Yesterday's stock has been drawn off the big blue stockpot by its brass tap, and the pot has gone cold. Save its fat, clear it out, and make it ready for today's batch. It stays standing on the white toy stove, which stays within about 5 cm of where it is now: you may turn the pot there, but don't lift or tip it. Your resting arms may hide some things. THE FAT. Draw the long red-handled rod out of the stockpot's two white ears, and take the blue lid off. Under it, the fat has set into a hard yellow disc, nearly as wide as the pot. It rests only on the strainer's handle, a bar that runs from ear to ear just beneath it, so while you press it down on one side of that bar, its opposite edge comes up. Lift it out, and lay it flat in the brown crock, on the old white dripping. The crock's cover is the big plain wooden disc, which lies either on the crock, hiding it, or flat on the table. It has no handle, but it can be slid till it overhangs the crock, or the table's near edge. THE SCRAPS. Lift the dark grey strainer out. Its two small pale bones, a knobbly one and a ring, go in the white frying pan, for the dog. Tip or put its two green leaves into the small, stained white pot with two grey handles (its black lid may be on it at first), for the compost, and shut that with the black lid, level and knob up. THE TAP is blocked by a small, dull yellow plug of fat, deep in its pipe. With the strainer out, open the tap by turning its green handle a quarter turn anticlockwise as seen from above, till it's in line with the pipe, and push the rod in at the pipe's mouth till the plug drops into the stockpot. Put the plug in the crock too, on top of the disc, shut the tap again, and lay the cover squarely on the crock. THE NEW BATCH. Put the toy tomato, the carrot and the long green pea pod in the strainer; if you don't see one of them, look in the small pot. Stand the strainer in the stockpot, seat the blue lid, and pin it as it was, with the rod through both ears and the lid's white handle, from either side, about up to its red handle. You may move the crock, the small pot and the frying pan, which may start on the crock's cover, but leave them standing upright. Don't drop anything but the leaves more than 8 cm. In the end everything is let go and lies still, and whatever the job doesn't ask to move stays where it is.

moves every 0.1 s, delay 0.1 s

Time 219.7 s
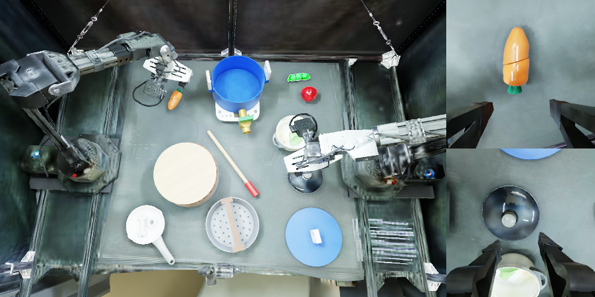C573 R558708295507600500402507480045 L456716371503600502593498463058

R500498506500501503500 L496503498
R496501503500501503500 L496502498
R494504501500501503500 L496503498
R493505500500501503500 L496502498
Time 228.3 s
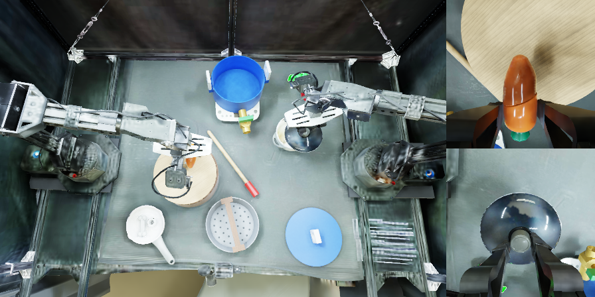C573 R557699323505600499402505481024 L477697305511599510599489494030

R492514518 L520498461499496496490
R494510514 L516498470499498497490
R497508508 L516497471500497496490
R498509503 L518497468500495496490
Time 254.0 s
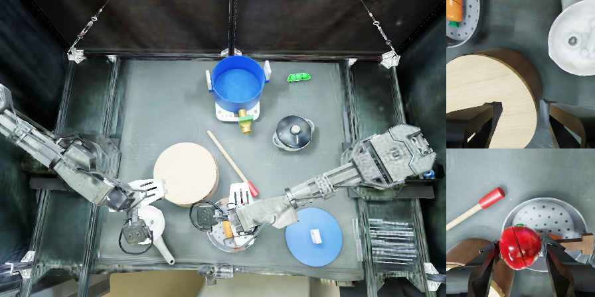C573 R513705264500599516503516401050 L455695275528596509593471524039

R503528501
R503529501
R503528501
R502523501
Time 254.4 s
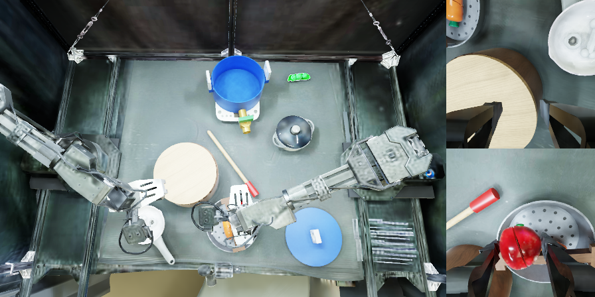C573 R513713264499599516503516401050 L455695275528596509593471524039

R503519501
R503512502
R503507501
R503505501501500498514
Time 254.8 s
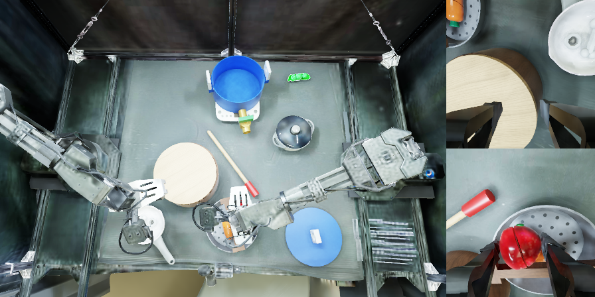C573 R513718264499599516503516401050 L455695275528596509593471524039

R503504501501500498509
R502503502501500499507
R501502501
R501502501
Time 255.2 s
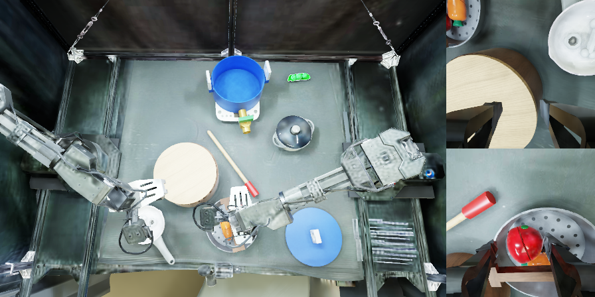C573 R513719265500599516503516401059 L455695275528596509593471524039

hold
R501490500
R501478500
R500463500
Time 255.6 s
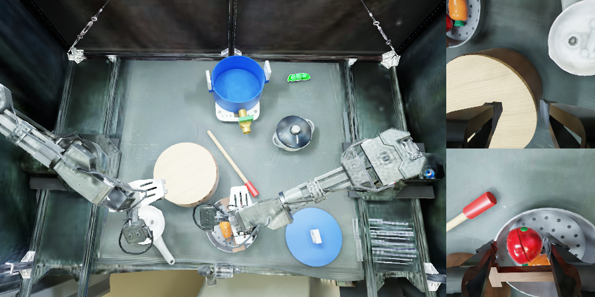C573 R514718265501599517503517401059 L455695275528596509593471524039

R499451499
R502457512
R506467525498499501500
R507477529
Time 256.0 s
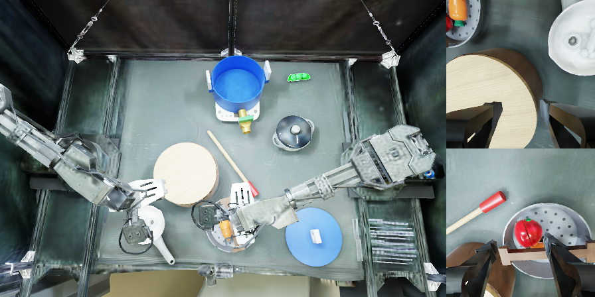C573 R514705266501599517504517402059 L455695275528596509593471524039

R509487539498501499500
R511494542
R512497545498500498500
R509499534
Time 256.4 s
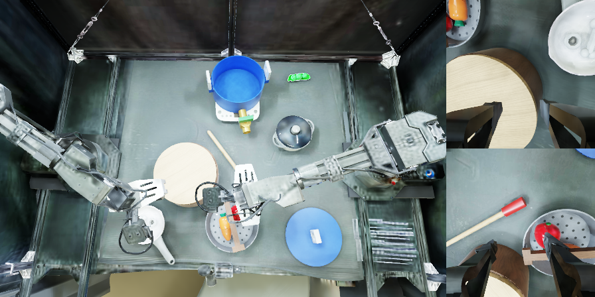C573 R517701277502599515505515401059 L455695275528596509593471524039

R509499533
R511499536498500499500
R512498541
R510499535
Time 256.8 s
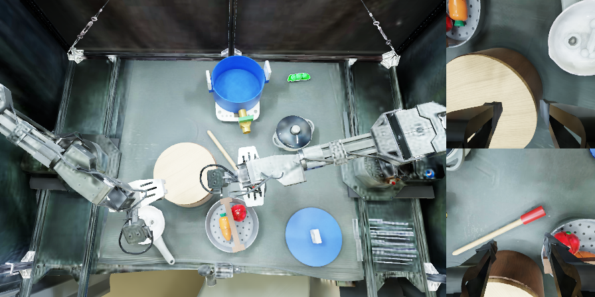C573 R520701289503599514506513401059 L455695275528596509593471524039

R511500534498501499494
R514500535498500499494
R516500541
R512499532
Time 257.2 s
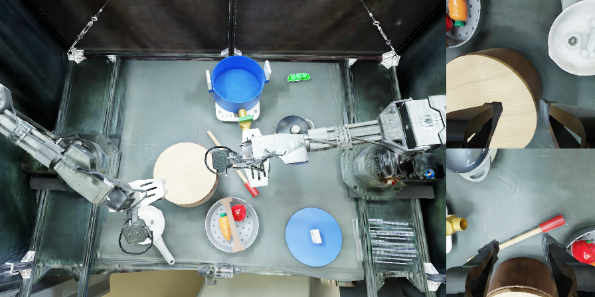C573 R524701300504599512506512401054 L455695275528596509593471524039

R514500532498501499500
R517501534
R519501540498500499500
R515501532
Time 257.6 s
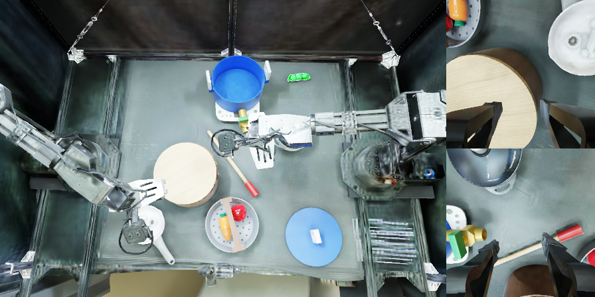C573 R528700311505599511507510401054 L455695275528596509593471524039

R516501530498501500500
R519501532
R521501538498501500500
R517502530
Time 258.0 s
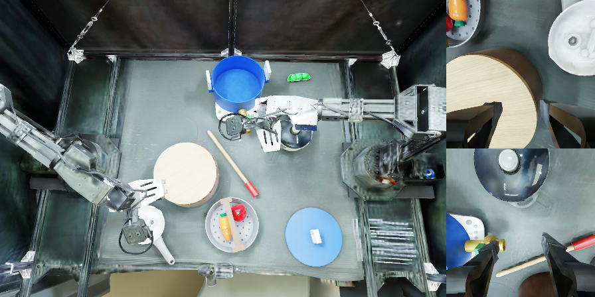C573 R533700322504599509507509401054 L455695275528596509593471524039

R517502529498501500500
R519502531
R522502538497500500500
R518502530
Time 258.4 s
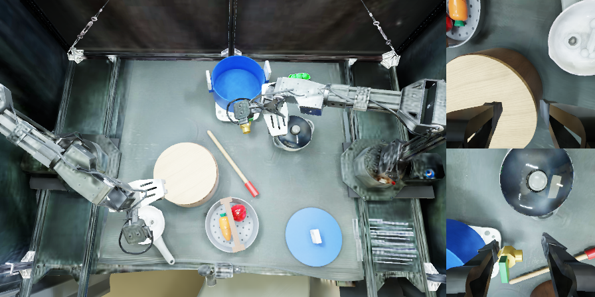C573 R538700333504600508508507401054 L455695275528596509593471524039

R518503528
R520503530
R523503536498501500500
R519502529
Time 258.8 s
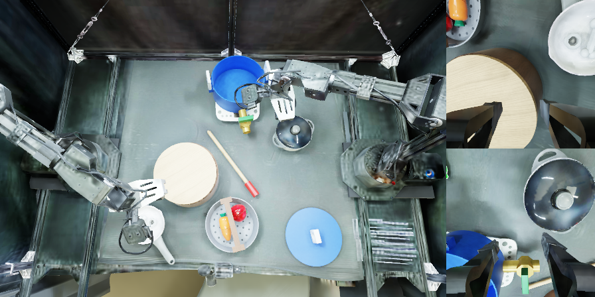C573 R544700344504600506508506401054 L455695275528596509593471524039

R520504527
R520506528498500500500
R524507534
R521508527
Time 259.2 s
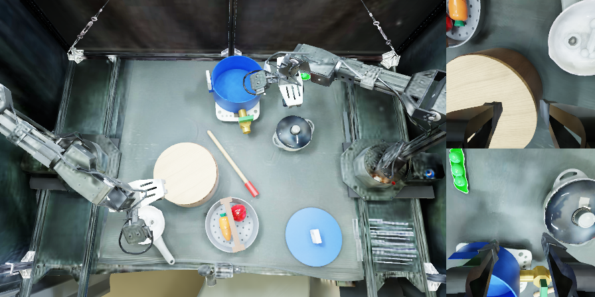C573 R550700354503600506508505401054 L455695275528596509593471524039

R521509525497501500500
R523511527
R527512533
R522510526
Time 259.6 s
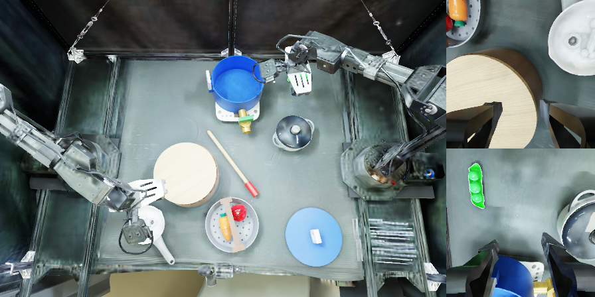C573 R557702363503600504509504400054 L455695275528596509593471524039

R521510524498501501500
R522510527
R526511533
R522509526
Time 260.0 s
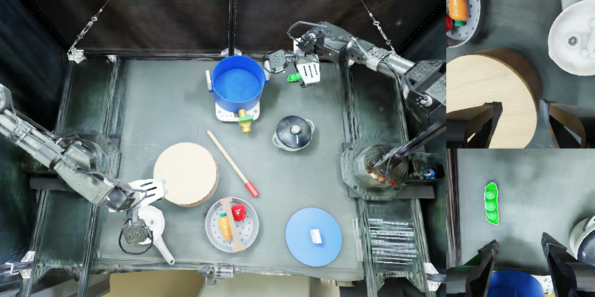C573 R564704372502600503509503400054 L455695275528596509593471524039

R519510523498502501500
R517510521
R518511522
R517510519
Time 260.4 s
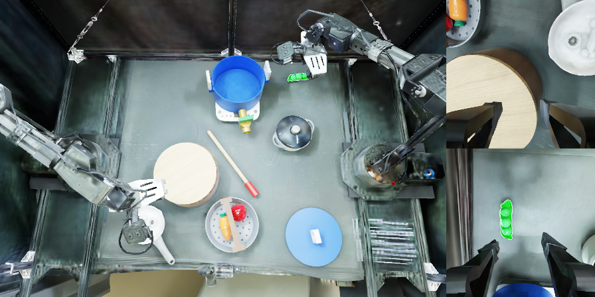C573 R570707380501600502509502400054 L455695275528596509593471524039

R514509515
R509506510
R506508506
R504510503
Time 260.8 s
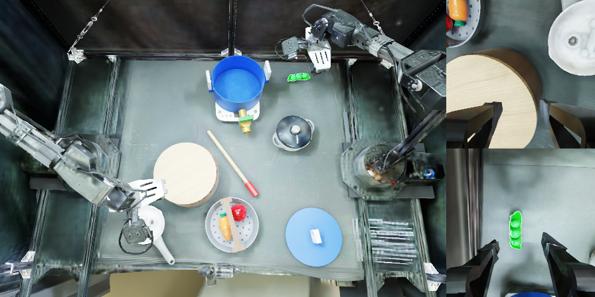C573 R574709384501600502508502400054 L455695275528596509593471524039

R503512502
R505513501
R506514500
R507515499
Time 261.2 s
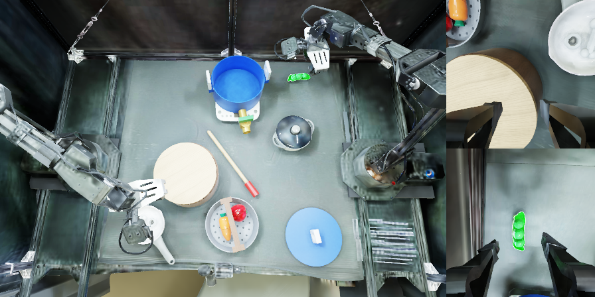C573 R574711386501600503508503400054 L455695275528596509593471524039

R506513499
R506509498
R506508498
R506507497
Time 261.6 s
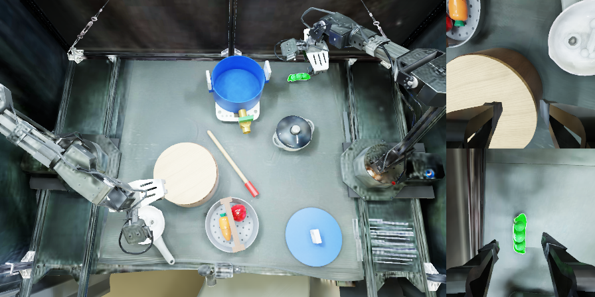C573 R574713386501600503508503400054 L455695275528596509593471524039

R506507498
R506506498
R506506498
R506506498
R506506497
R506506497
R505506498
R505505498
R505505498
R505505498
R506506498
R506506498
R506506498
R506505498
R505505498
R505505499
R504504498
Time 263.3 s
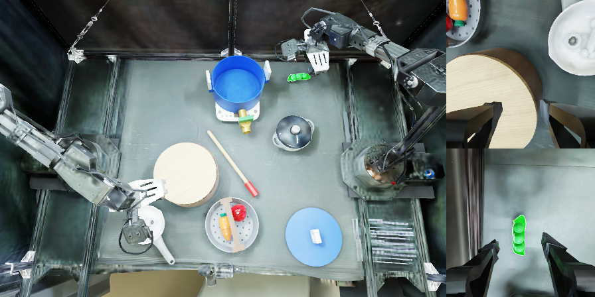C573 R574713386501600503508503400054 L455695275528596509593471524039

R504504498
R504504498
R503504499
R504504498
R503503499
R503503499
R503502499
R490505499
R479506499
R480510500
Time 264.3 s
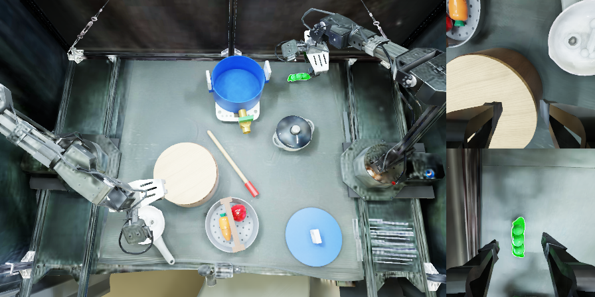C573 R574715386501600502507502400054 L455695275528596509593471524039

R484512499
R492517500
R496519501
R498524499
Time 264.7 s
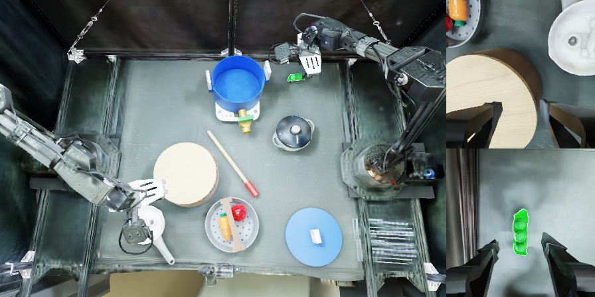C573 R570719386501600502507502400054 L455695275528596509593471524039

R498526497
R499522497
R499517497
R499511497
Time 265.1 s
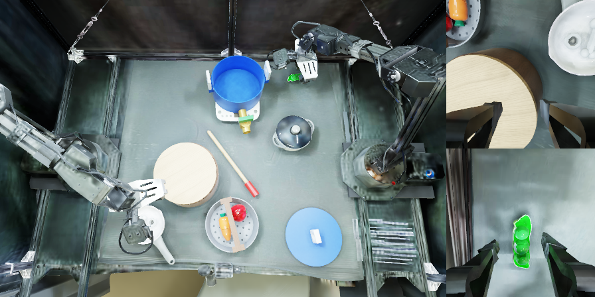C573 R570727387501600502507502400054 L455695275528596509593471524039

R499506496
R499503497499500501460
R499502497499500501460
R499502497499500500460
